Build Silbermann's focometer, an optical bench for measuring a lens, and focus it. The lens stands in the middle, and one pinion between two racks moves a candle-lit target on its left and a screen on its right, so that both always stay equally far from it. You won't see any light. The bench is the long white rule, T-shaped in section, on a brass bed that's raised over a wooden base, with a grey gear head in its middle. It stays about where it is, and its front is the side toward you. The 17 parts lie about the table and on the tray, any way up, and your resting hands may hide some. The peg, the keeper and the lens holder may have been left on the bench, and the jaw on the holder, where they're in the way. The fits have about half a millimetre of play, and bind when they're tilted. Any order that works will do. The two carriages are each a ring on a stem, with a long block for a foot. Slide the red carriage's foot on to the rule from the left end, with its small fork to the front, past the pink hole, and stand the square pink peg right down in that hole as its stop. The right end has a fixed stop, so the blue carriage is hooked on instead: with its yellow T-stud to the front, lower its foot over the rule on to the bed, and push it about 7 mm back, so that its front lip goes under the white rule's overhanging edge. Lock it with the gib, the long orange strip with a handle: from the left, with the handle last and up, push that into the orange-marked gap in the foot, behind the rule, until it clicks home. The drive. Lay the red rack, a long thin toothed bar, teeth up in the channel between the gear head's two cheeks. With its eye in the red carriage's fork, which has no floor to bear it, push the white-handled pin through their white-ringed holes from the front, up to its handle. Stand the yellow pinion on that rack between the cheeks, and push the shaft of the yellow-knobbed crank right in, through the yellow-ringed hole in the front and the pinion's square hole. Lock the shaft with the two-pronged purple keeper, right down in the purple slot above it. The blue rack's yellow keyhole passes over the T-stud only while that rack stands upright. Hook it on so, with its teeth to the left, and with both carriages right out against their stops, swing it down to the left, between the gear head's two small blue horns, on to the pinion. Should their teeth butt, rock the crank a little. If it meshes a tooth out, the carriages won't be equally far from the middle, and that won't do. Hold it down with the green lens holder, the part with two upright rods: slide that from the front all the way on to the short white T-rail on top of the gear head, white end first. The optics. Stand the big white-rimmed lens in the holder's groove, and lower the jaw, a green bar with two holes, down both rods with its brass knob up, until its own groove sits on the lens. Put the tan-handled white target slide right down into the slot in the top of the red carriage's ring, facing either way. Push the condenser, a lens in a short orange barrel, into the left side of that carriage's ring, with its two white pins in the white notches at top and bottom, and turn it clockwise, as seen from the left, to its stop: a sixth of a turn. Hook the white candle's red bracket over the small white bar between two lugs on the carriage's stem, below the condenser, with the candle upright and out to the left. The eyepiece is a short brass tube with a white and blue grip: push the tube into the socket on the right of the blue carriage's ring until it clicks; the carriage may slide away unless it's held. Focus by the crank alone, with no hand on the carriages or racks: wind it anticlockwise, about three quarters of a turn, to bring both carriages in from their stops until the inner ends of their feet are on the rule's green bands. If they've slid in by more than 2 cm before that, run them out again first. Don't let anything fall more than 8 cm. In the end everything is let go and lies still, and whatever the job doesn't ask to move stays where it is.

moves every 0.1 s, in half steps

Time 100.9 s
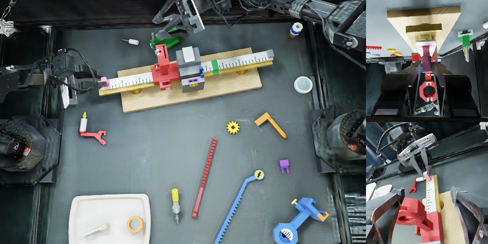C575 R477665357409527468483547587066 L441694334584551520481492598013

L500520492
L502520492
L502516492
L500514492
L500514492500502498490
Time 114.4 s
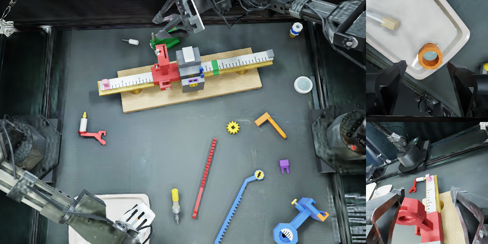C575 R477665357409527468483547587066 L462704237500600501570499571060

L508492502
L508492500
L508492500
L508492500
L508492500
L508492500
L508498502
L508506504
L508510506500498498500
L502510508
L500514508
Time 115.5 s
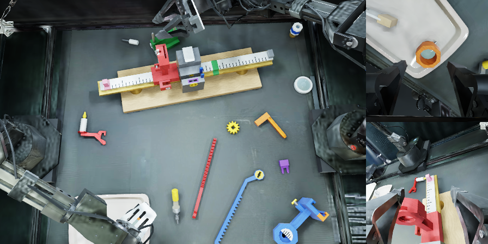C575 R477665357409527468483547587066 L463704237501600500570499571060

L500518506
L498520504
L498522504
L498522504
L498520504
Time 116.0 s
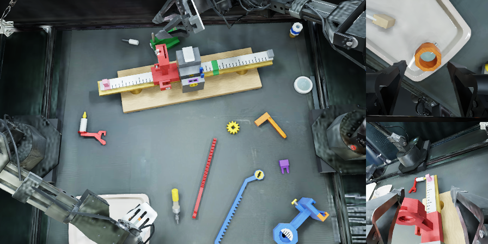C575 R477665357409527468483547587066 L464708237501600500570499571060

L498518504
L498520504
L498518504
L498518504
L496518504
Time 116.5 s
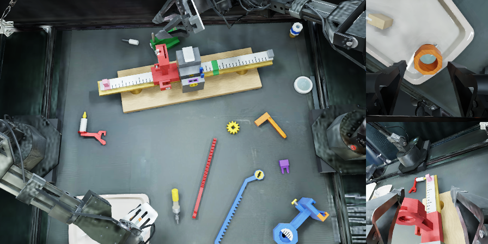C575 R477665357409527468483547587066 L464710236502600500570499571060

L498516504
L498512504
L498510504
L498506502
L498504502
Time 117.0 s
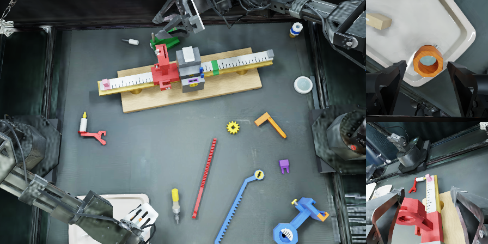C575 R477665357409527468483547587066 L464712236501600500570499571060

L498504502
L498504502
L498504502
L498504504
L498504504
L498504502
L498504502
L498504502
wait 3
L498504504
L494506508
L496502504
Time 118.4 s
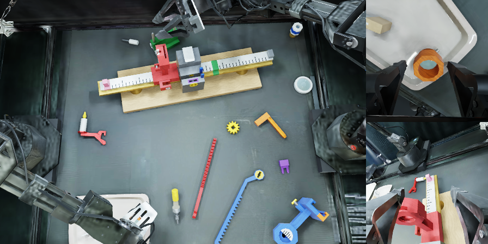C575 R477665357409527468483547587066 L463713237501600501570499572060

L500498500
L502494498
L502496498
L502494498
L502496498
L502496498
L502494498
L502496498
L502496498
L502494498
L502496498
L502496498
L502496498
L502496498
L502496498
L502496498
L502496498
L502496498
L502496498
L502496498
L502496498
L502496498
L502496498
L502496498
L502496498
L502496498
L502496498498502500460
L502496498498502500460
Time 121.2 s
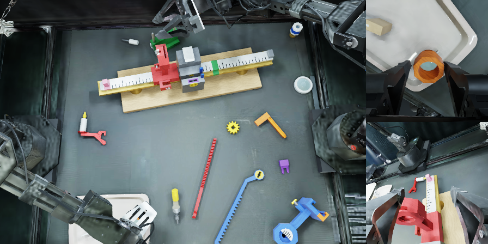C575 R477665357409527468483547587066 L463713237500600501570499572044

L502496498498500500460
L504496498498500498460
L502496500500500498460
L504496500500500498460
L502496500
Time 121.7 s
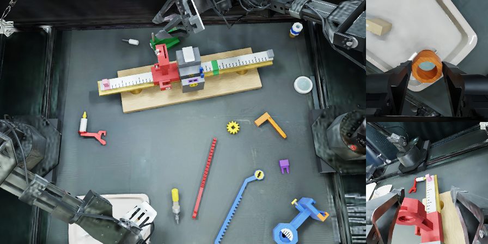C575 R477665357409527468483547587066 L463713237501600501570499572041

L502496498
L504496498
L502496498
L502496498
L500496498
L502496498
L502496498
L502496498
L502496498
L502496498
L502496498
L502496498
L502496498
L502496498
L502496498
L502496498
L502496498
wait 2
L502496498
L502496498
L502496498
L502496498
hold
R510486495506492498500 L510474501498498498490
R523472487510484497500 L518450501496496494490
R537468486514476493500 L525446515497490490490
R547466490516474491500 L529456527497486490490
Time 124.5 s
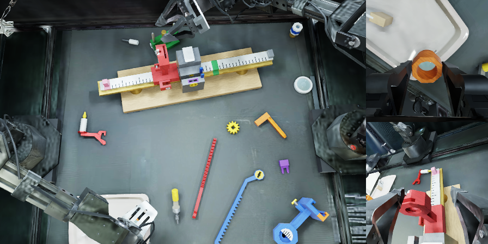C575 R481664354414532460476544587066 L465706238504600500568497573041

R552474497517474489500 L540472546497478486490
R554480499517476487500 L551482559497470482490
R544482500513482489500 L557488567497468478490
R534484502508488492500 L556490571497468476490
R520486503506494496500 L540494550497478482490
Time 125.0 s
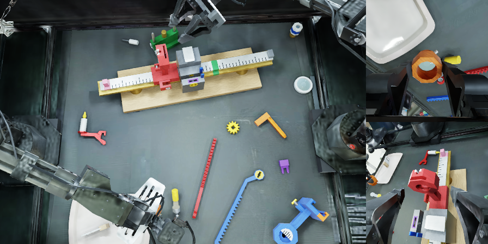C575 R490664352425543450467540585066 L477701249520598499550491586041

R510488505 L536494550497478484490
R504490506 L539490556495476480490
R502490506 L533492552497480484490
R502488508 L535490558497478482490
R502488506 L537488564495474480490
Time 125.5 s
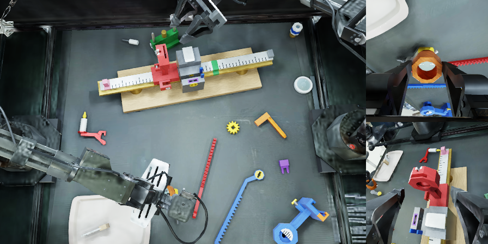C575 R491664352426544450466540585066 L485698259534594500533488594041

R502488506 L529490554497480484490
R502488506 L529486560495478482490
R502488506 L531484564495476480490
R502488506 L527486557495480484490
R502488506 L525486563495480482490
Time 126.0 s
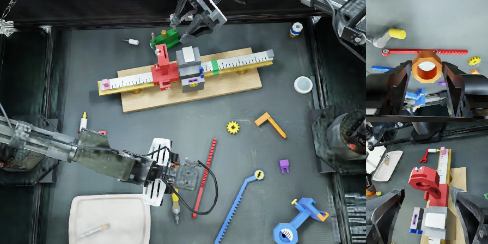C575 R491664352425544450466540585066 L493694271547588503515489598041

R502492504 L525484567493478480490
R500496504 L521484559495480482490
L519482563495480482490
L519480567493478480490
L515482561495482482490
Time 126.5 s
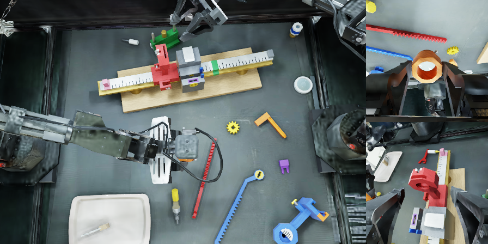C575 R491663353425544451466539586066 L498688283559580507497493600041

L515480567495482480490
L513476569493480478490
L511480561493482482490
L509476565493482480490
L507472568491482478490
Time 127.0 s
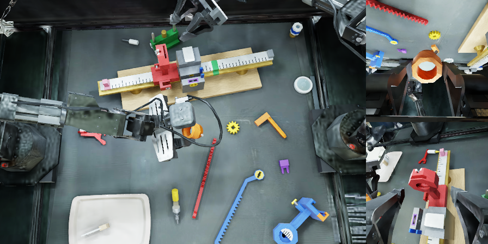C575 R491663353425544451466539586066 L502681296570570512482501598041

L503478562493484480490
L499474566491484480490
L497472568491484478490
L495476560491486480490
L491474562491484478490
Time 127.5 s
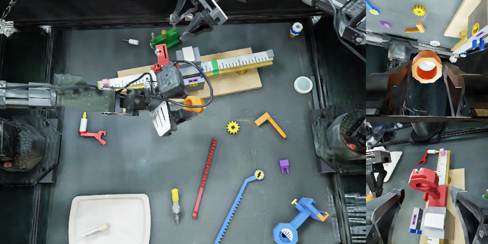C575 R491663353425544451466539586066 L502673310580557517471512595041

L489470564489484475490
L487474559491486480490
L481472561491486478490
L477468563487488475490
L479472553487490479490
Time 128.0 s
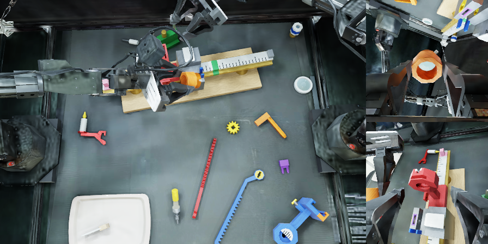C575 R491663353425544451466539586066 L500663323588542523463528589041

L473472553491494480490
L467470550493494478490
L470476547493494480490
L462474546487494477490
L456472544483494475490
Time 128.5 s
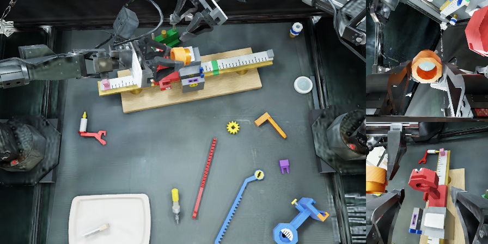C575 R491663353425544451466539586066 L493654333593527525466542584041

L458474540487496479490
L452474536487498479490
L444476529483500477490
L449480527485500479490
L441484521483502479490
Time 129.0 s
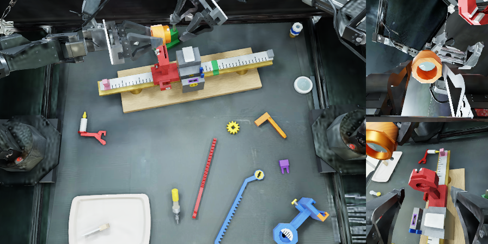C575 R491663353425544451466539586066 L482644340596511524474557578041

L435486513479506479490
L447492509483506483490
L456526506485506489490
L462556498480510493490
L470582496484508495490
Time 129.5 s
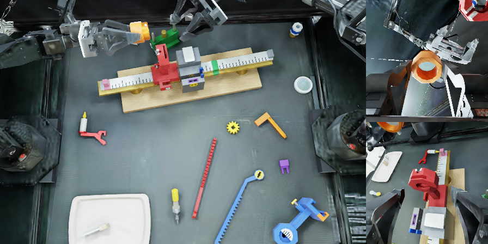C575 R491663353425544451466539586066 L471644340598501518486568572041

L478600499488504499490
L486596495490504499490
L486596495492500500490
L482596497
L482590495496496500490
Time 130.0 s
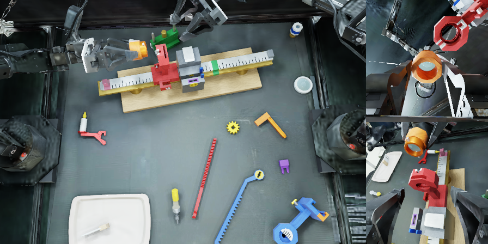C575 R491663353425544451466539586066 L469661339599499515489569572041

L484566499496496500490
L490554499494496500490
L494554496496496502490
L496556496496496502490
L498548494496496502490
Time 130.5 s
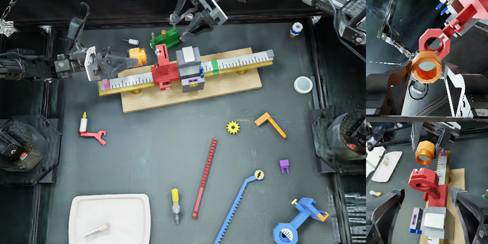C575 R491663353425544451466539586066 L467670339598498518488569572041

L506536494
L510526497
L512522499
L512520501
L512516503
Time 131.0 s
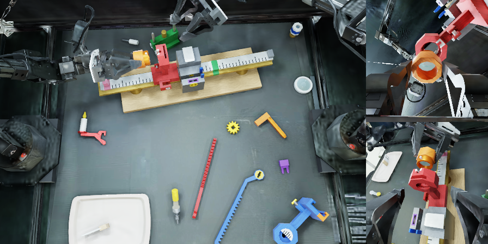C575 R491663353425544451466539586066 L469672339598498519488570571041

L512518501
L506518500
L502522500498498504490
L498520500
L500518498
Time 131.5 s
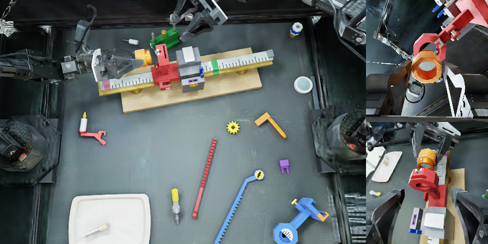C575 R491663353425544451466539586066 L470672340598498519487570571041

L500518496
L500518496
L498518496
L500518496
L498514496
